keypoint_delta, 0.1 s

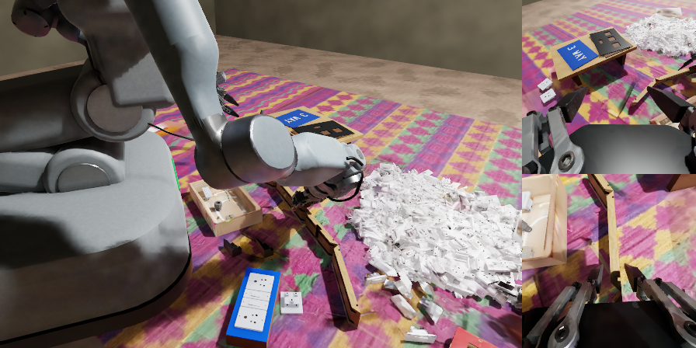R 117 625 845, -22 82 53, 93 0 38, 41. L -77 445 1174, 80 60 7, 6 3 -100, 101. Camera 663, 0 51 86, 100 0 0

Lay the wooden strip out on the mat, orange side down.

R500501500540500515464500484
